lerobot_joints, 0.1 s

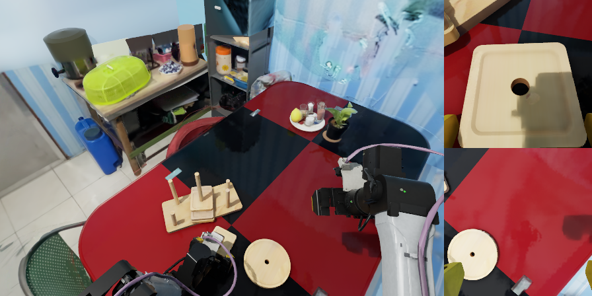R joints -13 77 97 -83 -7 -11, 273 -275 299, 46 2 -89, -1 -100 -2, 94. L joints -37 86 11 38 -7 -5, 261 59 16, 71 -38 -60, -47 -88 0, 94. Camera -49 4 852, 69 4 -72, 2 -100 -3
{"right_j1.pos": -13.2, "right_j2.pos": 76.8, "right_j3.pos": 96.7, "right_j4.pos": -83.4, "right_j5.pos": -7.0, "right_j6.pos": -10.9, "right_grip.pos": 100, "left_j1.pos": -36.7, "left_j2.pos": 85.7, "left_j3.pos": 10.6, "left_j4.pos": 38.3, "left_j5.pos": -6.9, "left_j6.pos": -5.0, "left_grip.pos": 99}

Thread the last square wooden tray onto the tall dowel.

{"right_j1.pos": -13.2, "right_j2.pos": 76.8, "right_j3.pos": 96.7, "right_j4.pos": -83.4, "right_j5.pos": -7.0, "right_j6.pos": -10.9, "right_grip.pos": 100, "left_j1.pos": -36.7, "left_j2.pos": 85.7, "left_j3.pos": 10.6, "left_j4.pos": 38.3, "left_j5.pos": -7.0, "left_j6.pos": -5.0, "left_grip.pos": 96}
